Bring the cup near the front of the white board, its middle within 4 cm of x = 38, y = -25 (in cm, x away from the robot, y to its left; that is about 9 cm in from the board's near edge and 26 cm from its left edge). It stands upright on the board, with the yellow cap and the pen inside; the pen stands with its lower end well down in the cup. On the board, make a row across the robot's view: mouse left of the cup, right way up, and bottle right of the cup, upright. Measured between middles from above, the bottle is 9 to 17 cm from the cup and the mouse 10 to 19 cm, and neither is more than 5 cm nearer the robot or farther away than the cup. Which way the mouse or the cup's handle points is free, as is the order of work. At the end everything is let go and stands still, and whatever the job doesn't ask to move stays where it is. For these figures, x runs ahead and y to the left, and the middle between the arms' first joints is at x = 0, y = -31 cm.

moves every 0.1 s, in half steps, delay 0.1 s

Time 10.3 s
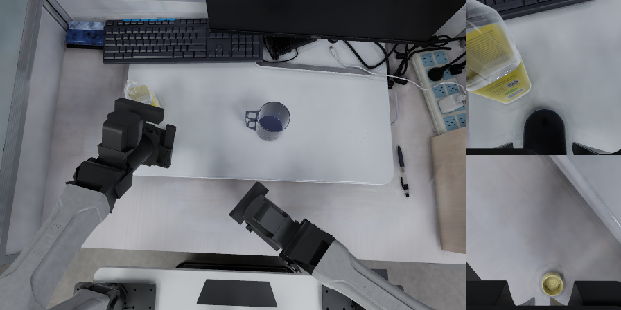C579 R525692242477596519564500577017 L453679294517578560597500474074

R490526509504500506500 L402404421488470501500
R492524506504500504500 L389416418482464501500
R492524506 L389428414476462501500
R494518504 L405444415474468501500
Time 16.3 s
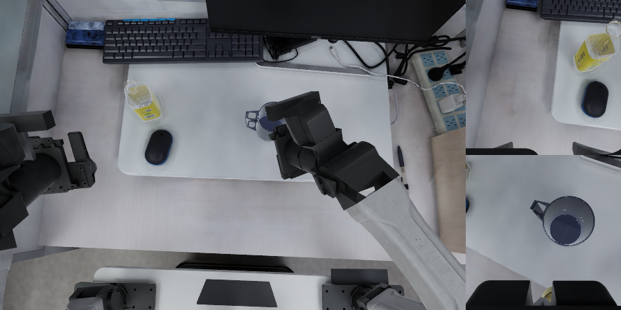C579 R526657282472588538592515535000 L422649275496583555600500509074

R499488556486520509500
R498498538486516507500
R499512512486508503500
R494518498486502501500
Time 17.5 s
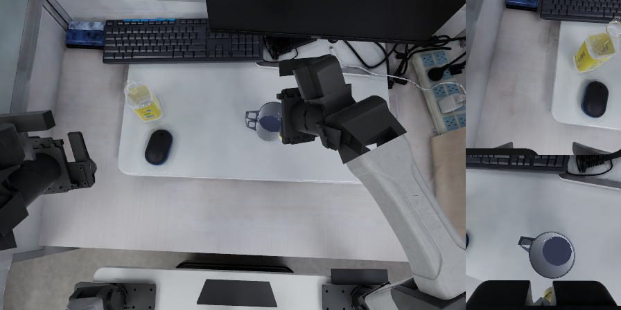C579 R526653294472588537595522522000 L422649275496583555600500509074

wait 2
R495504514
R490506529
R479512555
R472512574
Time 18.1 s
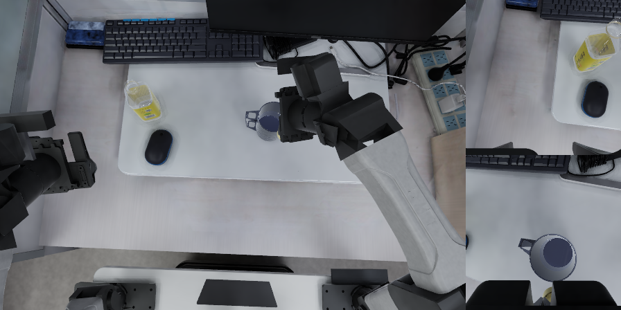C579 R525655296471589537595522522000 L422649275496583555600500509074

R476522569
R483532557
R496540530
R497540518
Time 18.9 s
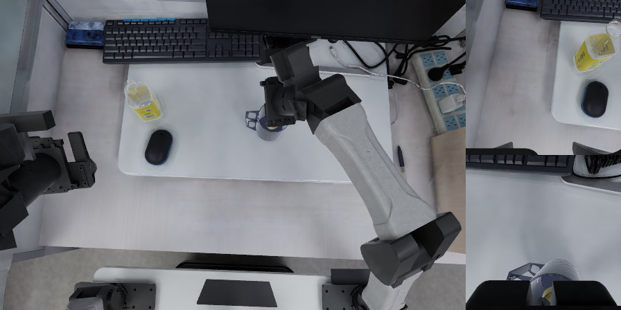C579 R521669305473591533596521520000 L422649275496583555600500509074

R497516518510498503500
R497518516510498503500
R497502516510498503500
R499494514510498503500
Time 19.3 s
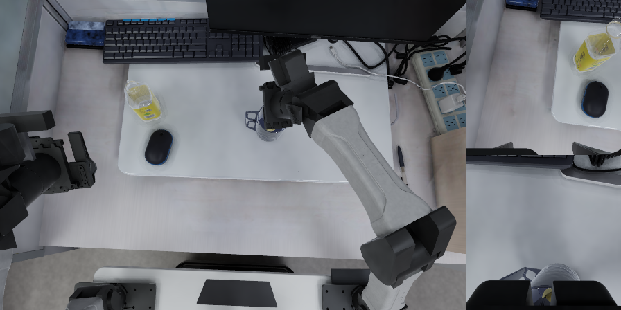C579 R521675306473590533596521520000 L422649275496583555600500509074

R499486512508498502500
R500486508508498502500
R500484508508498502500
R500484508508498502500
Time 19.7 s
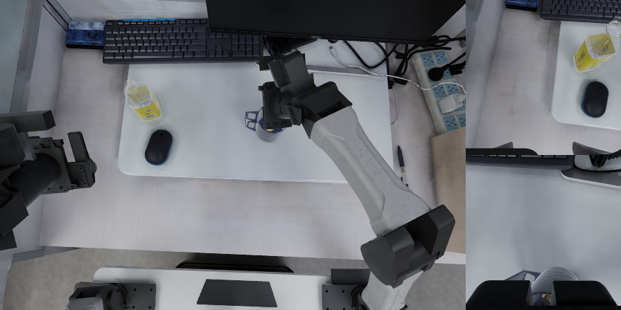C579 R521676306473590534596521521000 L422649275496583555600500509074

R500484506506498502500
R502484506506500502500
R502484504
R502490502
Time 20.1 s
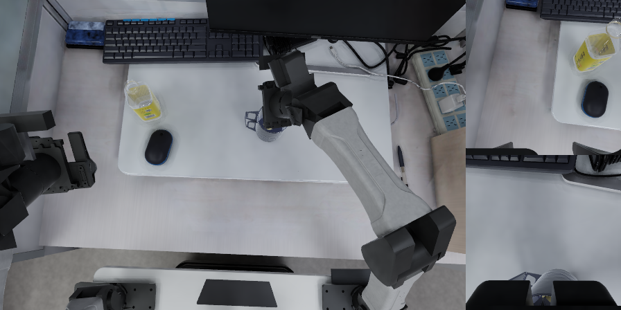C579 R520675307472589536595521522000 L422649275496583555600500509074

R502496502
hold
R502506498
R502506498
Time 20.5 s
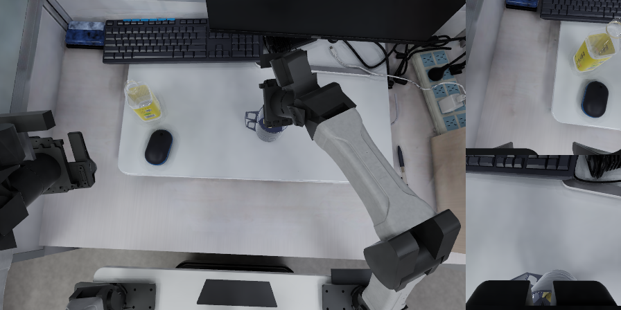C579 R520673307471588537595522522000 L422649275496583555600500509074

R502506498
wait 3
R500502500500500498514
R500502500500500498510
R500502500500500500509
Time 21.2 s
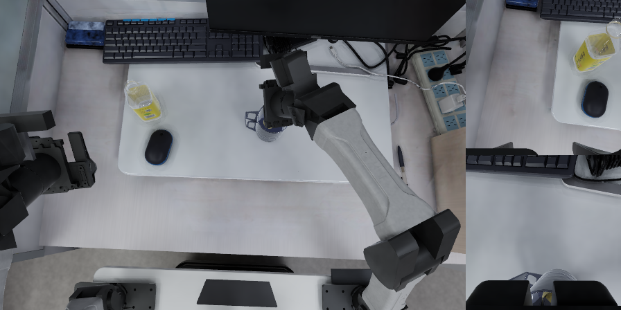C579 R521673307471588537595522522008 L422649275496583555600500509074

R500502500498500500494
hold
hold
hold
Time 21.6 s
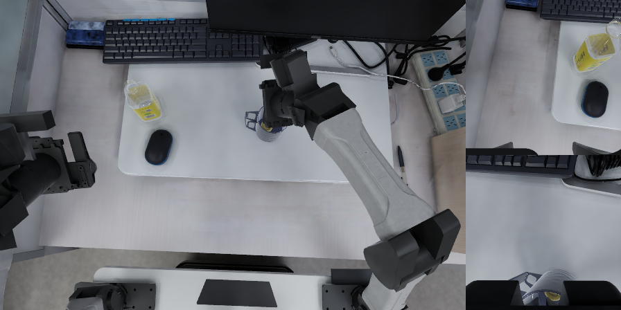C579 R521673307471588537595522522009 L422649275496583555600500509074

hold
R500478500
R500454500
R500410504500498498500
R504382502
R536422504507480482500
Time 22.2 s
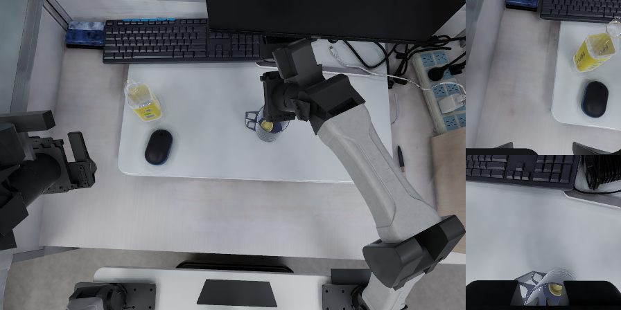C579 R520662309470587540595522523009 L422649275496583555600500509074

R572480500514462463500
R586536493510458455500
R578546498510460459500
R544516506513470475500
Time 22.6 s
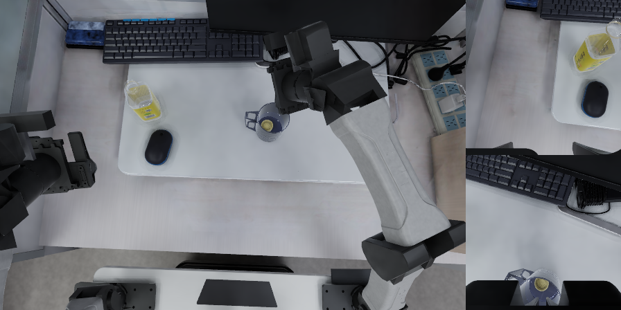C579 R528658310475588540592509537009 L422649275496583555600500509074

R517486511517480489500
R501468514518488499500
R497470510514492501500
R496478506510496501500
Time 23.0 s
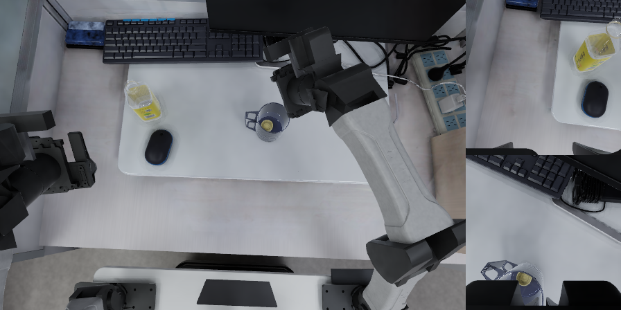C579 R532660311478589540589501546009 L422649275496583555600500509074

R496484502508496502500
R496486502506498502500
R498488500
R498494502
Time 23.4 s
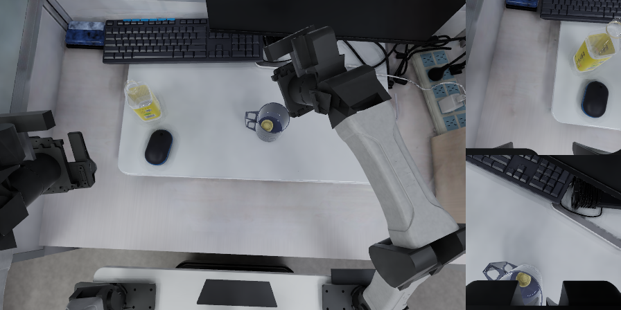C579 R532658311477587543588500547009 L422649275496583555600500509074

hold
hold
hold
hold
R500518498498500500522
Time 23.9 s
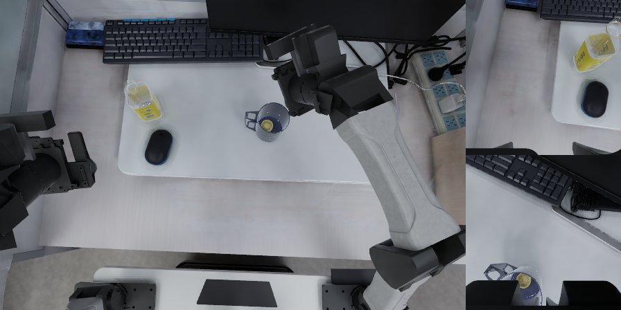C579 R532657312477587544588500547009 L422649275496583555600500509074

R500532498498500500522
R500544498498500500511
R498546502
R496538506
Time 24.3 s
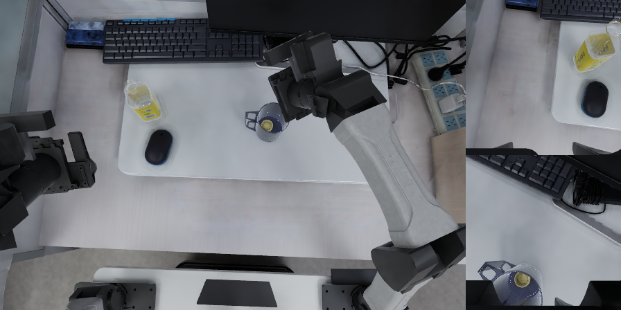C579 R533665310478588541588500547030 L422649275496583555600500509074

R494530508506500504500
R495512510506500504500
R493498510506500504500
R493490510506500504500
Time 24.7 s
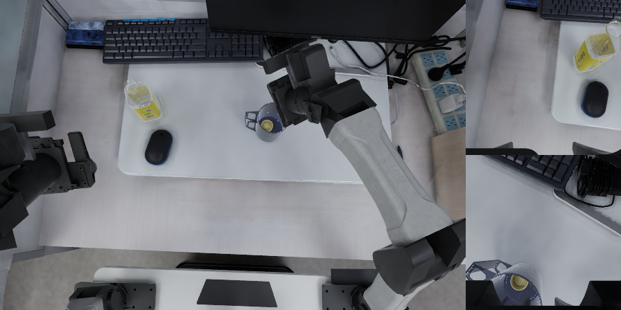C579 R533669310478588541588500547030 L422649275496583555600499509074

R494492506
R496492504
R498494502
R498496500
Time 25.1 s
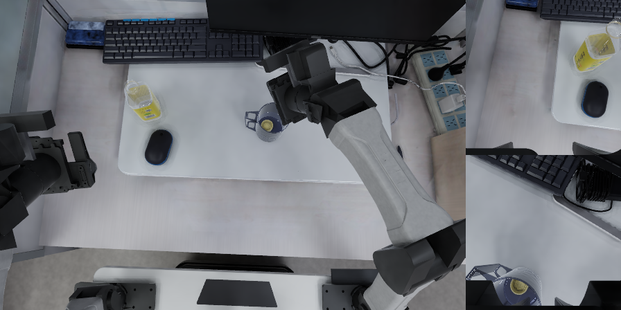C579 R532669311477587543588500547030 L422649275496583555600499509074

hold
hold
hold
hold
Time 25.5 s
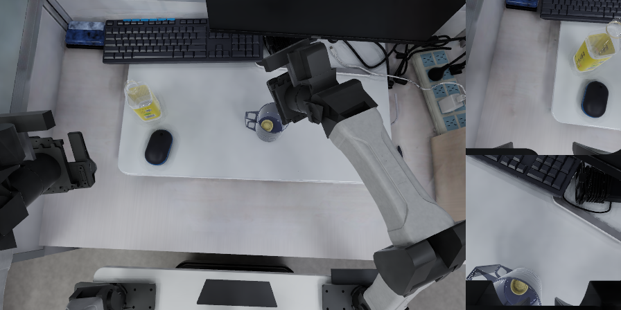C579 R532668312477587543588500547030 L422649275496583555600499509074

hold
R502500500500500500470
R500500500500500500470
R500500500500500500484
R500502500500500500495
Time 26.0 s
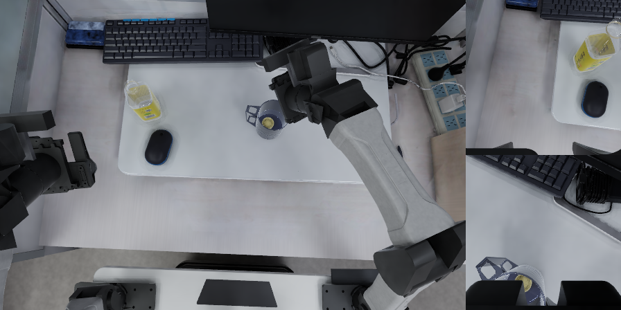C579 R532668312477587544588500547005 L422649275496583555600499509074

R502502500500500500495
R502502500500500500495
R500484498
R498464498
R461454486500492500495
R425444478500482502495
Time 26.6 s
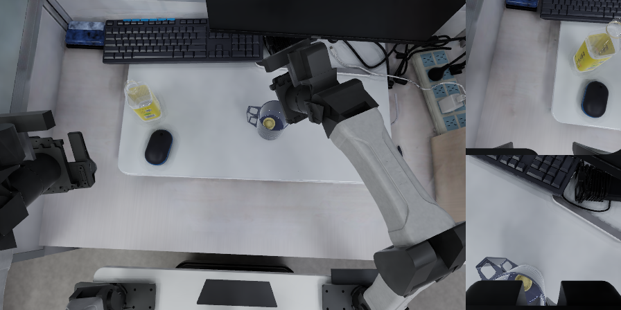C579 R532665311478588543588499547005 L422649275496583555600499509074

R382460466502472502495
R355490454496466500495
R365522449492466496495
R385538456490472497495
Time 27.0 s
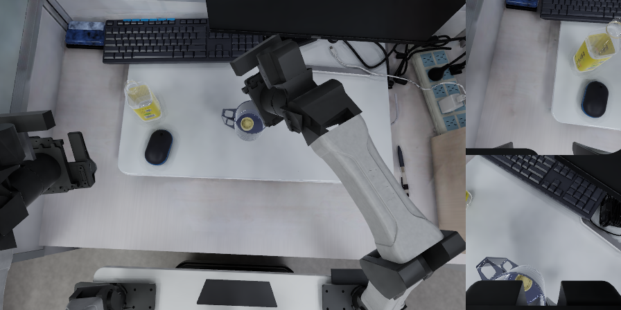C579 R514657306470585544580498559005 L422649275496583555600499509074

R428548472492482496495
R455548486494488498495
R480542501
R486546509
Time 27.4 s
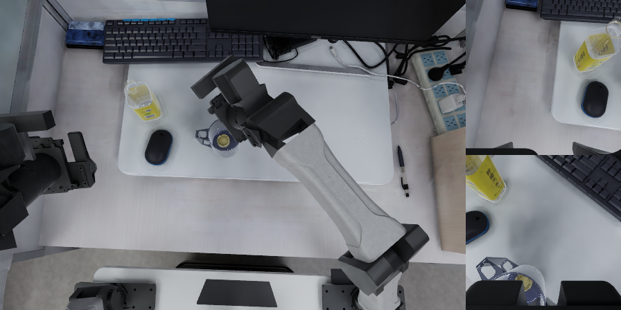C579 R502662300467587537573499568005 L422649275496583555600499509074

R488538509
R487522511
R485510513
R485506513
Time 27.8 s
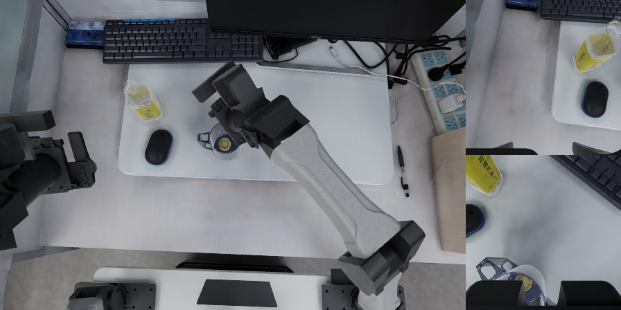C579 R503667299468588535573499568005 L422649275496583555600499509074

R487508511
R488508509
R488508507
R490510505
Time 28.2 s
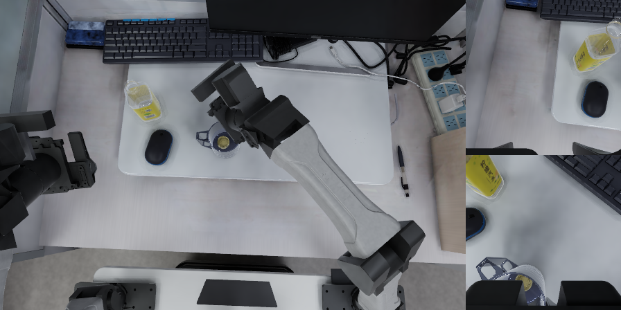C579 R502666300467587537573499568005 L422649275496583555600499509074

R494508502
R498504502
R498496502
R498496500
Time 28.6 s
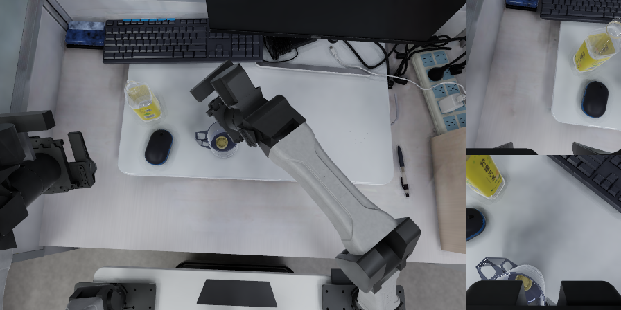C579 R501668301467587536573500569005 L422649275496583555600499509074

hold
R500496502
R500496502
hold
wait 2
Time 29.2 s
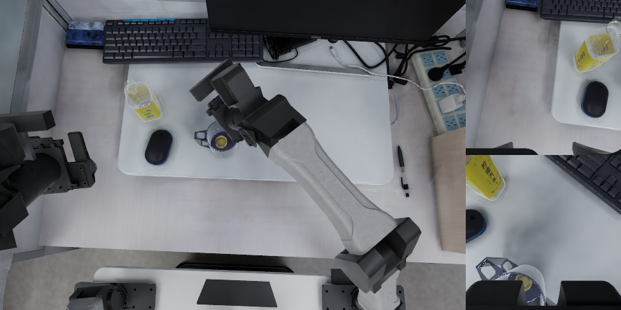C579 R501668301466587536572500569005 L422649275496583555600499509074

hold
hold
R502500498500500500540 L511498513502504500500
R502502498500500500540 L521494527506506502500
R506480496500500500534 L543488556514514501500
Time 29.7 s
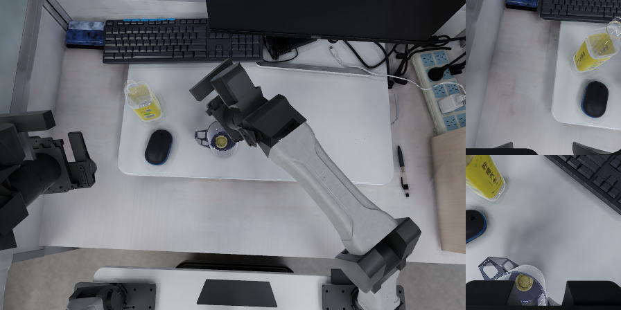C579 R500667301466587536572500569022 L422650275496584555600499508074

R509460489500502498512 L564480583522520501500
R547450481496508498500 L578470606530522500500
R587456471492514494500 L580460620536522498500
R640490460486522493500 L572456614536518498500
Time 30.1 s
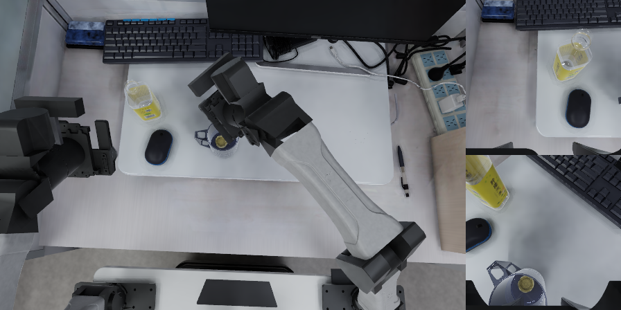C579 R501661302464585538573500569045 L433651285504581559600499495074

R674512457483528491500 L562456603534516498500
R680528460486530495500 L548460582528512497500
R667532471490530497500 L538464566524510497500
R655534476494526500500 L522472545518506499500
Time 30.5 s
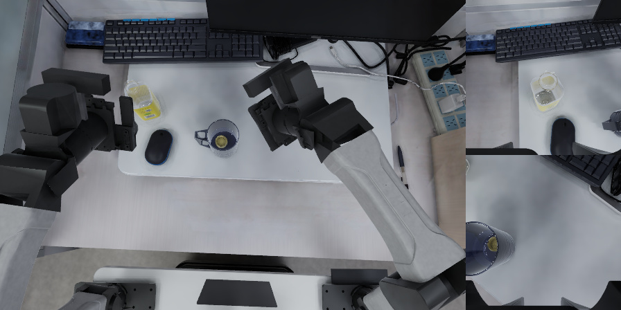C579 R528663296473590536583503556045 L443648298510573568599499486074

R651534476494524500500 L514476529514504499500
R653534476496524500500 L509480518510502499500
R653532474496524500500 L507482514508502500500
R653534472494522500500 L507484512506502500500
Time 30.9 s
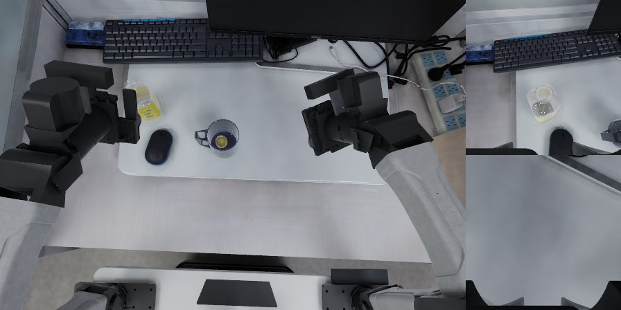C579 R554668293479591536591505540045 L444647302511570571599499485074

R653536470492522500500 L507484510
R653538468492520502500 L505486510
R650542464492520502500 L502490508
R646540462492518502500 L500498504
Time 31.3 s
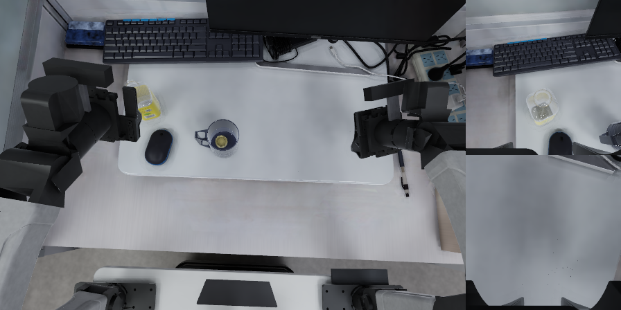C579 R581674290484592535597507524045 L445645303512568572599499485074

R640540462492518502500
R622542467490514503500
R604548468488512503500
R575540474488506505500
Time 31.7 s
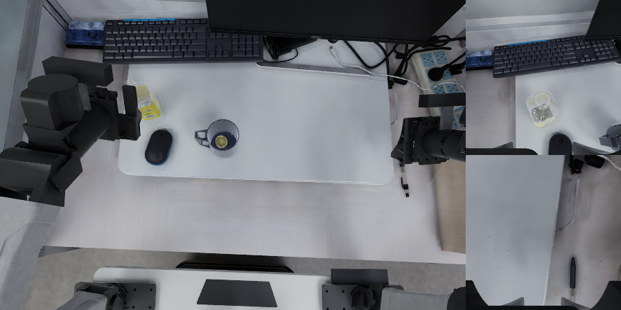C579 R605678286489593535599509509045 L445645303512568573599499485074

R557526481492504502500
R529512488
R507508488494498502500
R495510488494496502500
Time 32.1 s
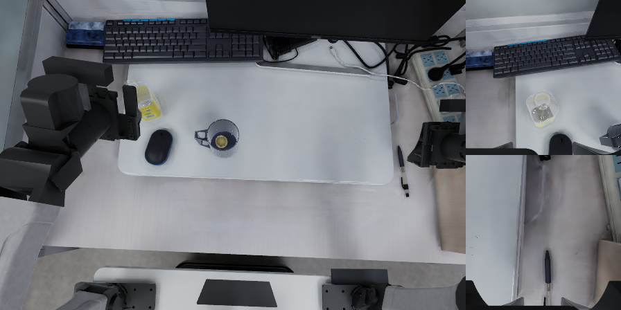C579 R616681285490593534600509504045 L445645303512568573599499484074

R493512486494496504500
R493512484492498504500
R493512484492498502500
R493512484492498502500
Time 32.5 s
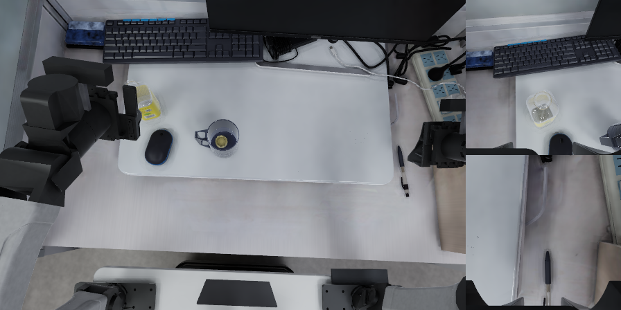C579 R615681285489593534599510505045 L445645303512568573599499484074

R495508488
R497506490
R498506492
R500504496
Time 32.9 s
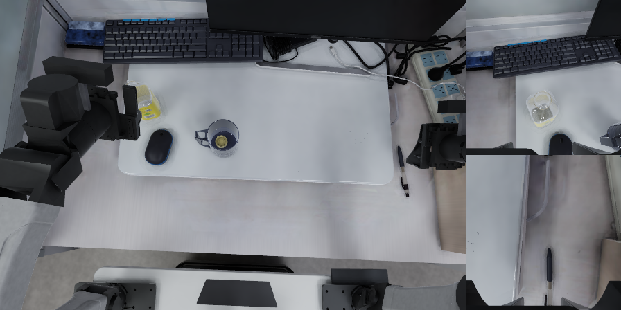C579 R615682284488594532599511506045 L445645303512568573599499484074

R500504496
R500504498
R500504498
R500504498
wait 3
